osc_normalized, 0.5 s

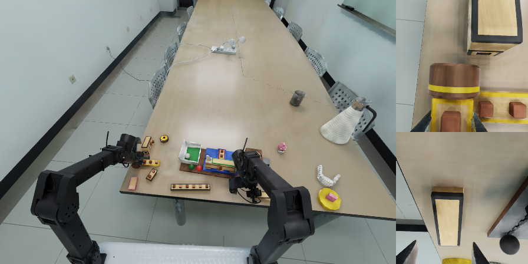R 279 -342 66, -3 -47 -88, 100 -8 1, 44. L 432 244 53, 48 0 -88, -2 -100 -1, 31. Camera -64 -69 820, 67 0 -74, 2 -100 2

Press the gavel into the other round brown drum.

[-0.003, 0.000, 0.001, 0.000, -0.002, 0.000, 0.01, -0.026, 0.012, -0.082, 0.005, 0.069, -0.009, 1.00]
